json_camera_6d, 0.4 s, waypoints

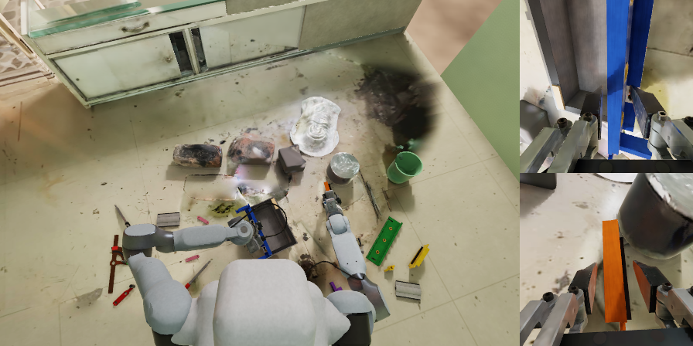R 368 108 1521, 10 -41 91, 93 -28 -23, 39. L -9 262 1375, 22 12 97, -86 49 14, 28. Camera 1509, 2 -41 -91
{"right": {"position": [0.368, 0.108, 1.521], "rotation": [-0.346, -0.869, -0.353, 0.933, -0.280, -0.226], "gripper": 0.039}, "left": {"position": [-0.009, 0.262, 1.375], "rotation": [0.461, 0.862, -0.210, -0.859, 0.493, 0.137], "gripper": 0.028}}

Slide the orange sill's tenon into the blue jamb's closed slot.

{"right": {"position": [0.368, 0.105, 1.537], "rotation": [-0.350, -0.869, -0.351, 0.932, -0.285, -0.224], "gripper": 0.036}, "left": {"position": [-0.014, 0.260, 1.341], "rotation": [0.457, 0.862, -0.221, -0.859, 0.492, 0.141], "gripper": 0.029}}
